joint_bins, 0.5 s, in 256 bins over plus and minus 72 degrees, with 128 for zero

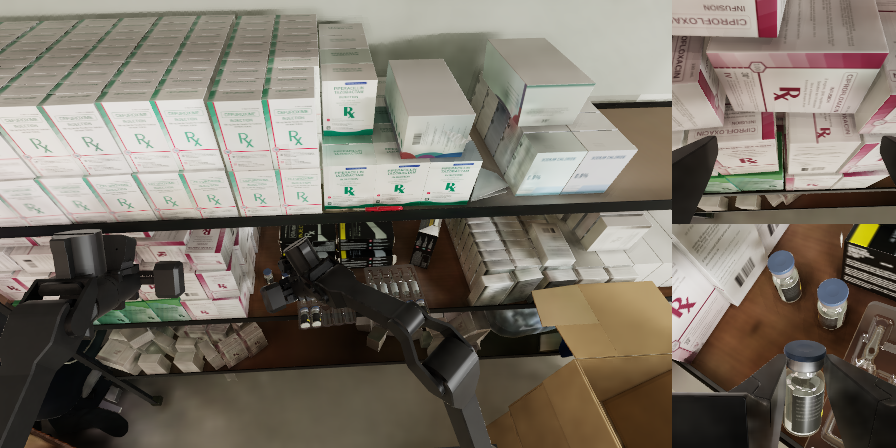R joints 40 122 92 -20 -4 14, 421 55 85, 46 46 -76, 51 -84 -20, 16. L joints -1 70 75 -45 0 1, 351 304 289, 76 -2 -65, -3 -100 -1, 86. Camera -44 -36 853, 66 -4 -75, -6 -100 0

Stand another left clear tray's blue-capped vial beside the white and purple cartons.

129 131 114 166 125 117 7 128 128 128 128 128 128 255
